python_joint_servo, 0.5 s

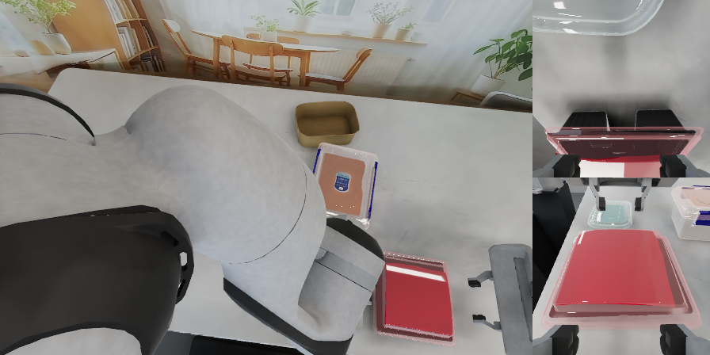R joints -72 17 30 -144 29 125 -109, 319 -388 85, 0 68 -74, 100 0 0, 55. L joints -7 26 -43 -135 -108 165 19, 320 -176 83, -2 -68 -73, 100 -2 0, 53. Camera 137 2 768, 49 7 -87, 16 -99 1
right.servo_j([-1.256, 0.289, 0.530, -2.518, 0.499, 2.188, -1.902])
right.gripper.move(0.055)
left.servo_j([-0.114, 0.459, -0.745, -2.355, -1.876, 2.886, 0.335])
left.gripper.move(0.053)

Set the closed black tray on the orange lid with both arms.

right.servo_j([-1.222, 0.434, 0.493, -2.489, 0.465, 2.302, -1.914])
left.servo_j([-0.178, 0.589, -0.657, -2.280, -2.050, 2.892, 0.563])
left.gripper.move(0.055)
